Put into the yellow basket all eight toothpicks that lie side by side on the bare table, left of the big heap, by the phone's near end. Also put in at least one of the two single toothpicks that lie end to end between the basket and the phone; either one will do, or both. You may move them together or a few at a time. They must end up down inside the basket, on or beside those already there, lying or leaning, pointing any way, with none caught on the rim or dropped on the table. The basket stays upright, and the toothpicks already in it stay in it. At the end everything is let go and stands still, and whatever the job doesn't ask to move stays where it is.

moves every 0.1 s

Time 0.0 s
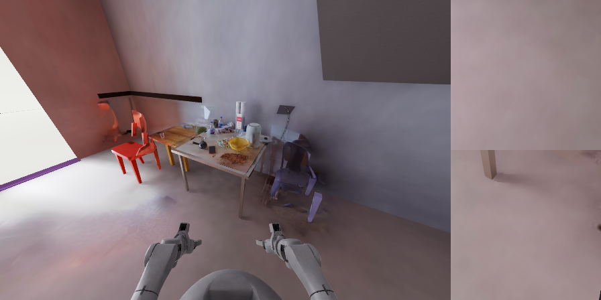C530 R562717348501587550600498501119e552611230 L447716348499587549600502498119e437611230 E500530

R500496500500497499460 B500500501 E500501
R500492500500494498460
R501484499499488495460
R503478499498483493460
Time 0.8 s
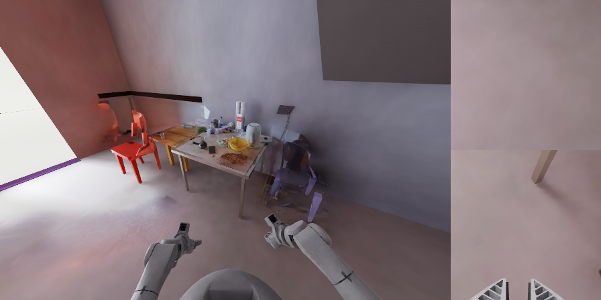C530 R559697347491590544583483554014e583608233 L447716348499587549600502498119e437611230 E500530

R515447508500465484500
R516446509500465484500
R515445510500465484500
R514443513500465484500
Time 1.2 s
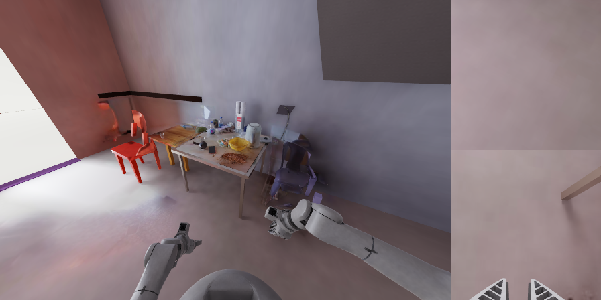C530 R560678345488593534541473587014e611592249 L447716348499587549600502498119e437611230 E500530

R512441515501465484500
R511439518502465485500
R509439518501465486500
R507441515501464486500
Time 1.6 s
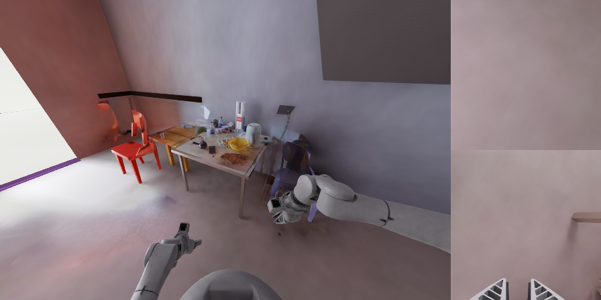C530 R563657347492596527487472595014e624572262 L447716348499587549600502498119e437611230 E500530

R504442513501464487500
R503445509499464486500
R503446508499464486500
R504439515501465487500
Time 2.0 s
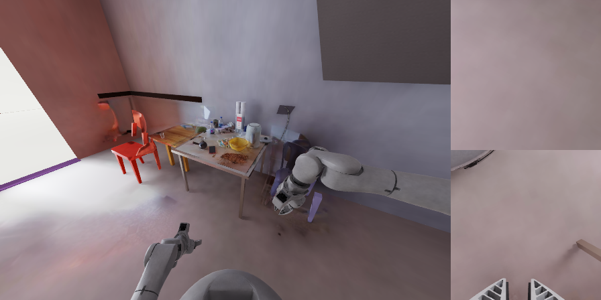C530 R563642346497598519440483578014e627559271 L447716348499587549600502498119e437611230 E500530

R505430519502462486500e505420532
R506420520502456484500e500410534
R508411521502456484500e496402531
R513405522502458484500e492400527
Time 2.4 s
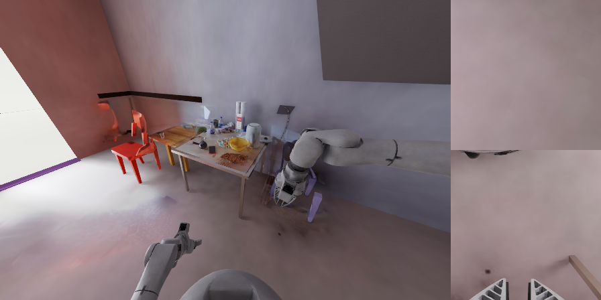C530 R562628347501599516416492554014e627541280 L447716348499587549600502498119e437611230 E500530

R522410534503468487500e491412521
R529418545504479490500e490427516
R530451553505490495500e489454514
R523492551504497499500
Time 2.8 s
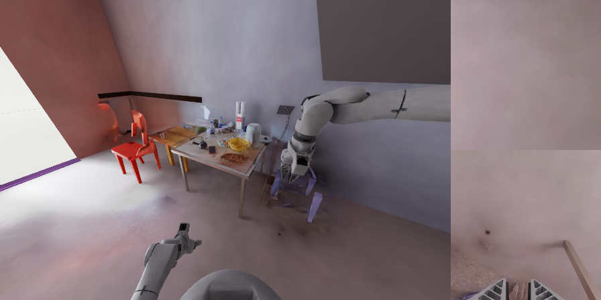C530 R571608363506598520406499533014e624521286 L447716348499587549600502498119e437611230 E500530

R520526536
R518537529
R515537522e490504515
R514534519e490502514
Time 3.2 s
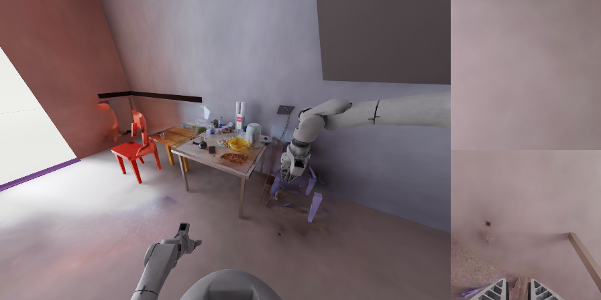C530 R578621375506598520406499533014e620523292 L447716348499587549600502498119e437611230 E500530

R510523519
R508521513
R505516507
R503510503
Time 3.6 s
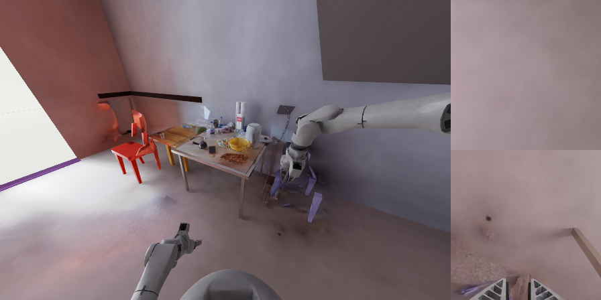C530 R581627380506598520406499533014e617524295 L447716348499587549600502498119e437611230 E500530

R502505501
R501502500
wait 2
B505501502
B510501504
B515501506
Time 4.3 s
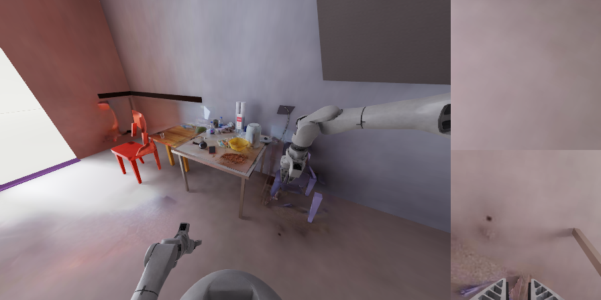C530 R581628381506598520406499533014e617525296 L447716348499587549600502498119e437611231 E500530

B519502507
B521502507
B522502507
B522503507
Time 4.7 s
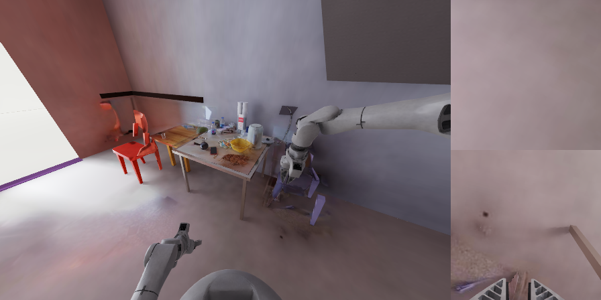C530 R585625379506598520405499532014e621522295 L451713345499587549600502499119e442608227 E500530

B522503507
B522504508
B522504508
B523504508
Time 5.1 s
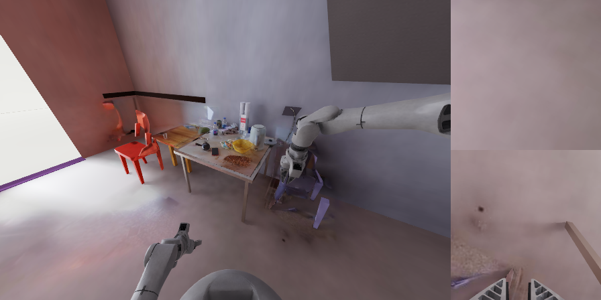C530 R579626383506598520405499532014e616523299 L445714349499587549600502499119e436609232 E500530

B523503507
B523503507
B523503507
B522503507
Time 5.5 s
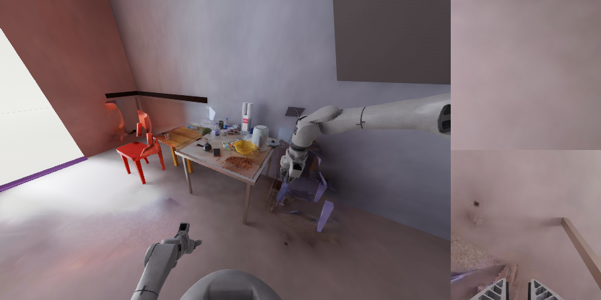C530 R582627385506598520406499533014e617524301 L448715353499587549600502498119e437610236 E500530

B522504508
B522504508
B522504508
B522504507
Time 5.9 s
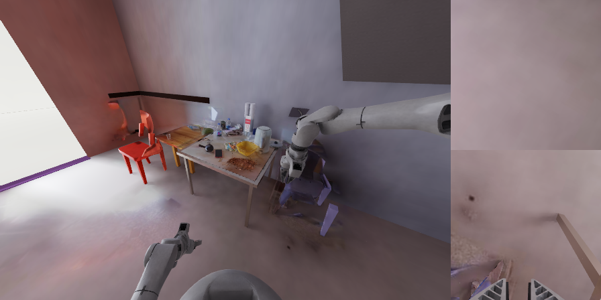C530 R580626384506598520405499532014e617522300 L447713350499587549600502499119e437608233 E500530

B522503507
B522503507
B523503507
B523503508
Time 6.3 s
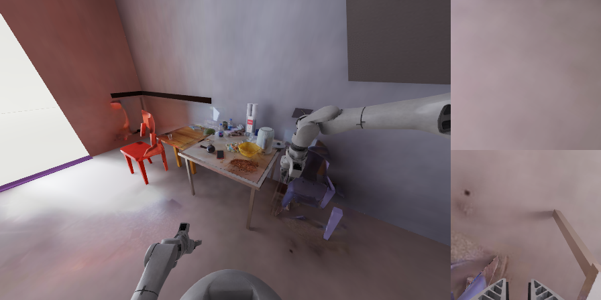C531 R580627381506598520406499534014e615524296 L445715350500587549600502497119e434610232 E500530

B523504508
B523504508
B522504507
B522504507
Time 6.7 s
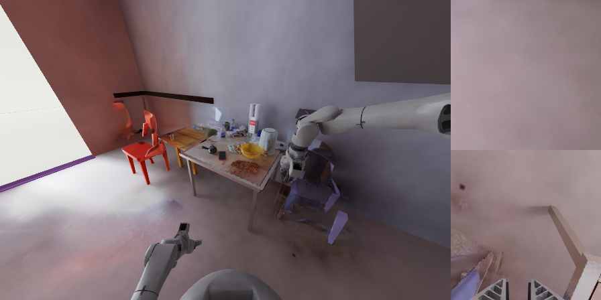C529 R581625386506598520405499532014e617522301 L447713353499587549600502499119e436608235 E500530

B522503507
B522503508
B523503508
B523503508
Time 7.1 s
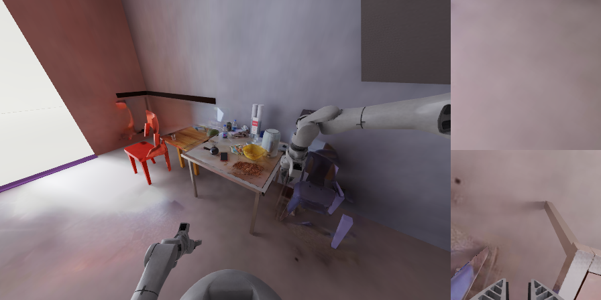C530 R580625381506598520405499533014e616521296 L446712349499587549600502498119e435607231 E500530

B523504507
B523504507
B523504507
B522503507
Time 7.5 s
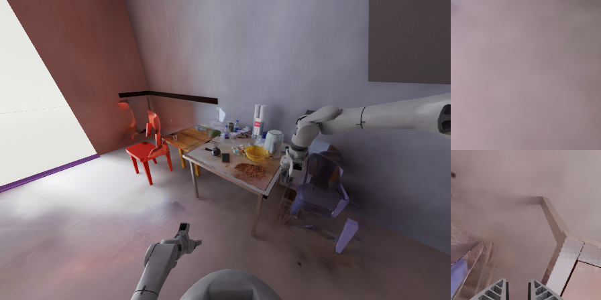C531 R582628381506598520405499531014e619525297 L448716347498587549600502500119e440611229 E500530

B522503507
B522503508
B522503508
B523503508
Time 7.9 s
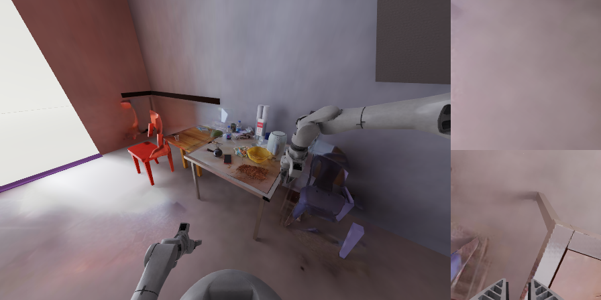C530 R581626383506598520405499532014e618523299 L447714350499587549600502499119e438609232 E500530

B523504507
B523504507
B523504507
B523503507
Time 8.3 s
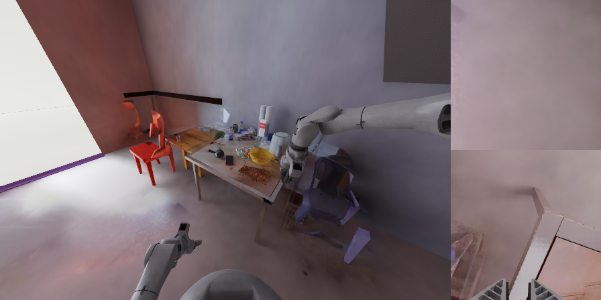C530 R582626382506598520405499532014e618523297 L448714349499587549600502499119e438609231 E500530

B522503508
B522503508
B522503508
B522503508
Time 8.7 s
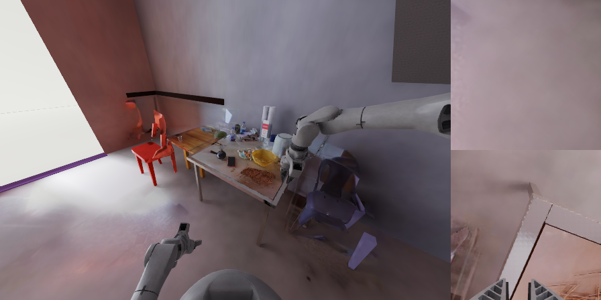C530 R584629382506598520406499533014e619525297 L449716350499587549600502498119e438611232 E500530

B523503507
B523503507
B523503507
B523504507
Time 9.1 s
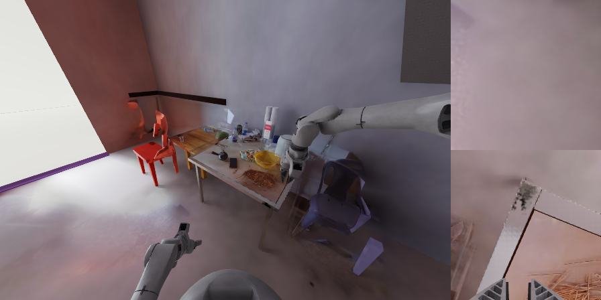C531 R582632380506598520405499532014e619528296 L448719346499587549600502499119e439614229 E500530

B523504508
B523504508
B523503508
B522503507
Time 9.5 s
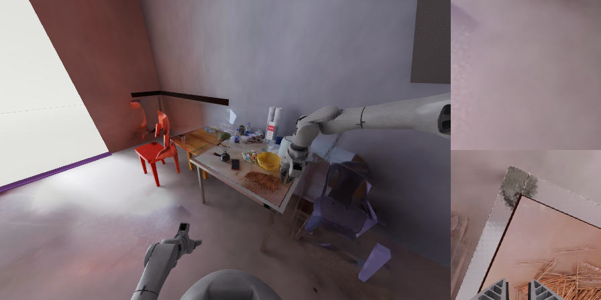C530 R583628384506598520405499532014e619525299 L449716351499587549600502499119e439611233 E500530

B522503507
B522503507
B522503507
B523503508
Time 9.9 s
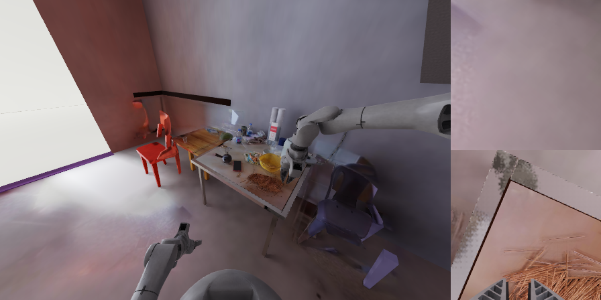C530 R582626382506598520405499532014e618522297 L448713349499587549600502498119e438608232 E500530

B523503508
B523503508
B523503507
B523503507
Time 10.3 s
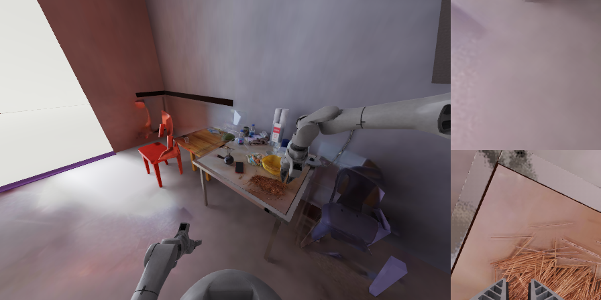C530 R582624378506598520405499532014e618521294 L448712345499587549600502499119e438607228 E500530

B523503507
B523503507
B523504508
B522504508
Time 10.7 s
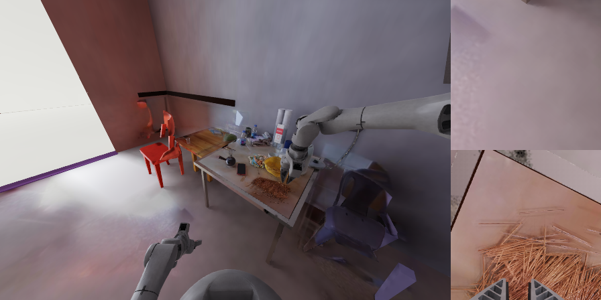C530 R582625382506598520405499532014e618522297 L448713349499587549600502499119e438608231 E500530

B522504508
B522503507
B523503507
B523503507
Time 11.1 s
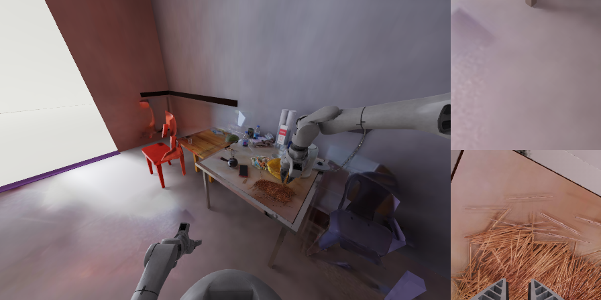C531 R578626382506598520405499532014e614523298 L444714349499587549600502499119e434609231 E500530

B523503507
B523503508
B523503508
B523503508
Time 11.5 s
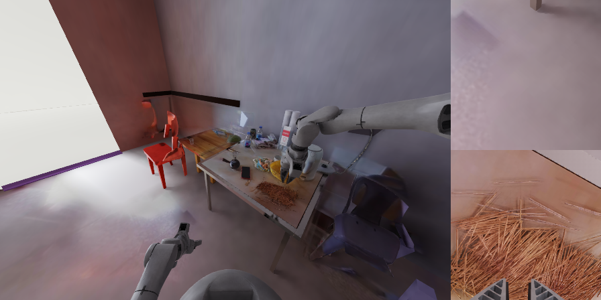C530 R580626381506598520405499533014e616522297 L446713349499587549600502498119e436608231 E500530

B523503507
B523503507
B523503507
B523503508
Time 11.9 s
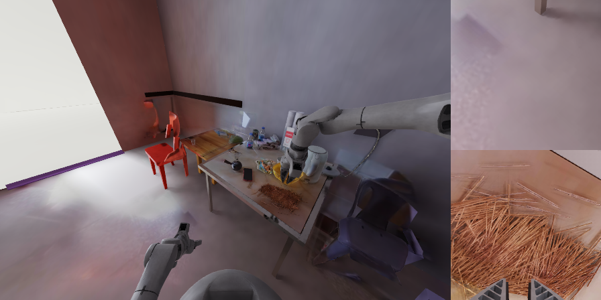C530 R581627383506598520405499533014e616523299 L446714351499587549600502498119e436609233 E500530

B523503508
B522503508
B522503507
B522503507
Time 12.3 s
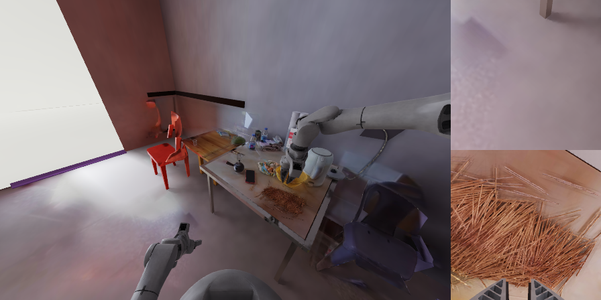C530 R579630382506598520405499531014e616527298 L445718348499587549600502500119e436613230 E500530

B523503507
B523503507
B523503508
B523503508
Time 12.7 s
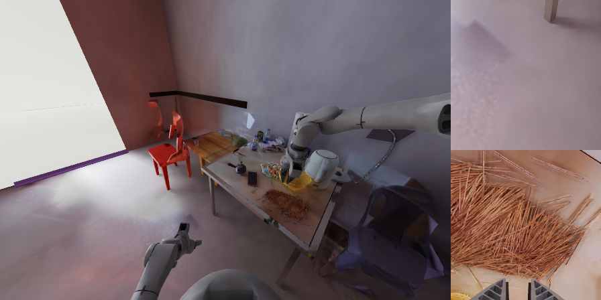C530 R582628382506598520405499533014e617525297 L448716349499587549600502498119e437611232 E500530

B523503508
B523503507
B523503507
B523503507
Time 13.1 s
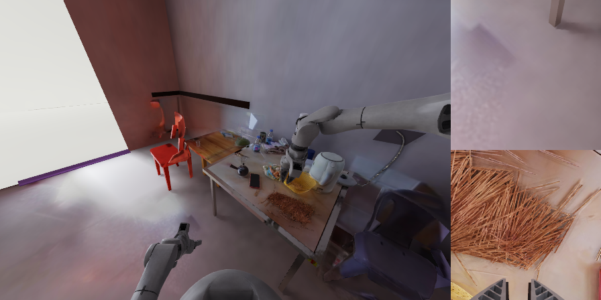C529 R582623384506598520406499533014e617519299 L447710352499587549600502498119e437605234 E500530

B523503508
B523503508
B523503508
B523503507
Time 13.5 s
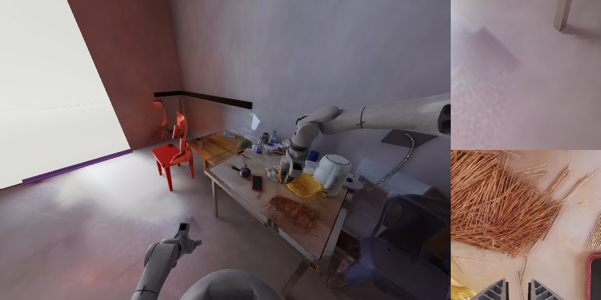C530 R581627384506598520405499533014e617523299 L447714351499587549600502498119e436609234 E500530

B523503507
B523503507
B523503508
B523503508
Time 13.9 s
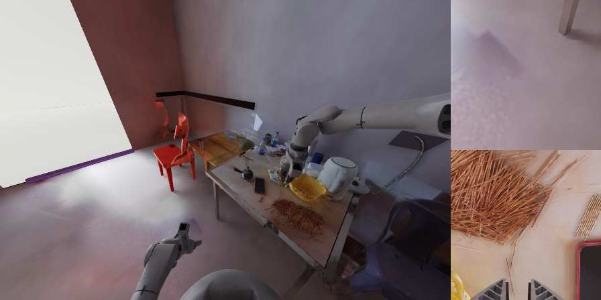C531 R582626380506598520405499532014e618522296 L448714348499587549600502499119e438609230 E500530

B523503507
B518502505
B513502503
B508501502
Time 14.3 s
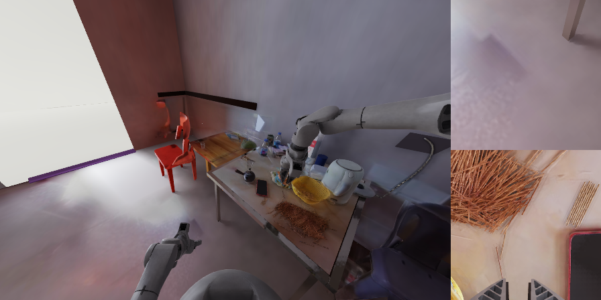C530 R581626379506598520406499534014e615522294 L446713349500587549600502497119e434608231 E500530

hold
hold
hold
hold
R495503500500502500514
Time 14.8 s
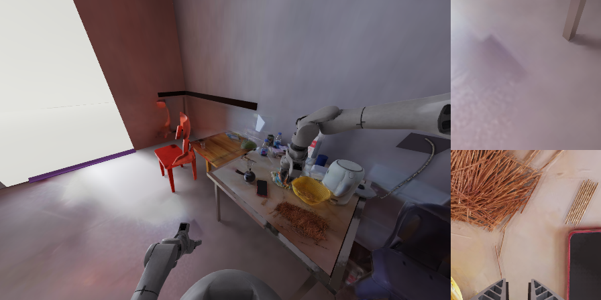C530 R580626379507598520406499534017e615522294 L446713348500587549600502497119e434608231 E500530

R491506499499503500514
R483510498497505501507
R477513498496507502500
R471519498494510503500
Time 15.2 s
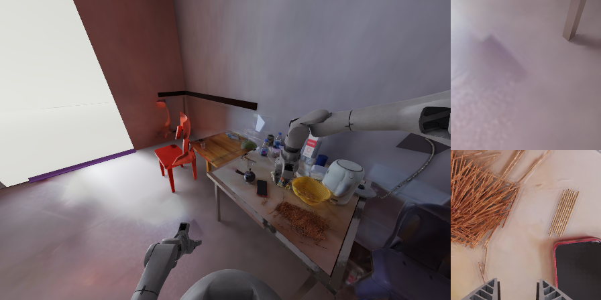C530 R573630378505599515409499542026e611524299 L446713348500587549600502497119e434608231 E500530

R466524497493512503500
R466534496493514503500
R469542496492514504500
R480543496493512503500
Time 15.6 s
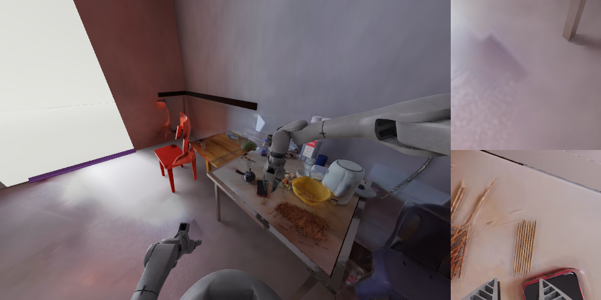C530 R560643377501600504419499558026e602531307 L446713348500587549600502497119e434608231 E500530

R488542496494509502500e480523512
R493535498497505501500
R497528499
R499518499
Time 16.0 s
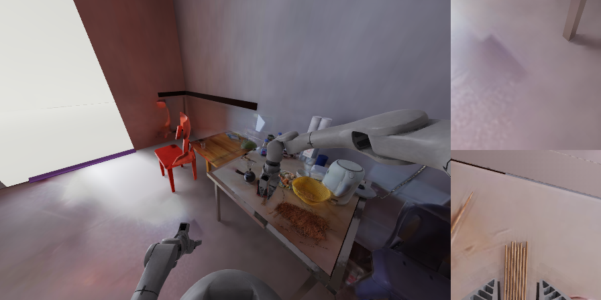C530 R557655377500600500422499563026e597538309 L446713348500587549600502497119e434608231 E500530

R502512500
R501506500
R501503500
hold
